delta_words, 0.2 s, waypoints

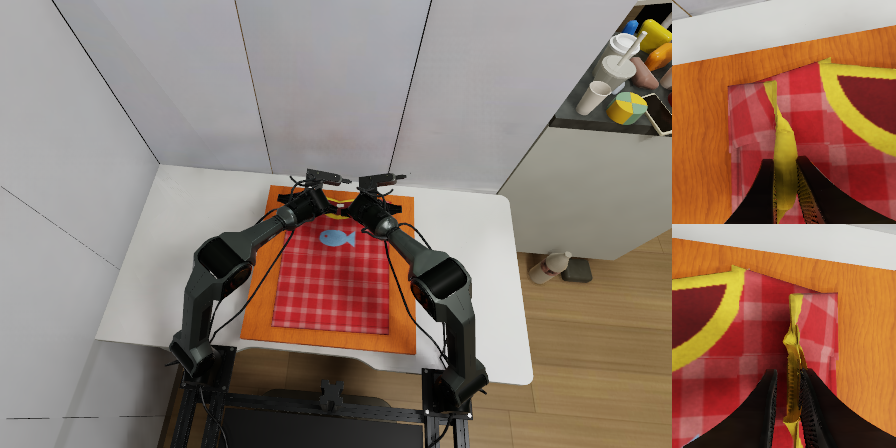R 128 935 534, 23 87 45, 97 -23 -5, 12. L -72 932 554, -17 86 47, 97 24 -9, 11. Camera 1090, 2 88 47, 100 -2 0

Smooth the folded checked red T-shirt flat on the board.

R right 7 up 12 away 5 tipaway 1 cw 2 tipright 1 close 12 L right 1 up 9 away 4 tipaway 1 close 11
